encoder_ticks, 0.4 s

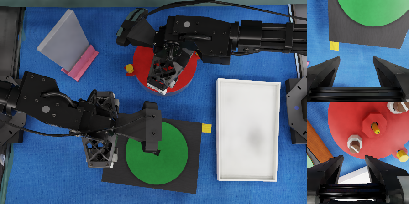R joints -10 19 -4 -1 75 18, 76 -37 152, 0 -1 -100, 87 -49 0, 36. L joints -12 2 12 0 70 -12, -79 107 172, -1 1 -100, -100 0 1, 54. Camera -141 -7 792, 21 2 -98, 1 -100 -2
1935,2268,2004,2039,2900,2252,36,1916,2074,2185,2045,2843,1906,54

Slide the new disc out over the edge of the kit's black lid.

1933,2268,2005,2039,2900,2251,36,1878,2174,2202,2053,2724,1944,55
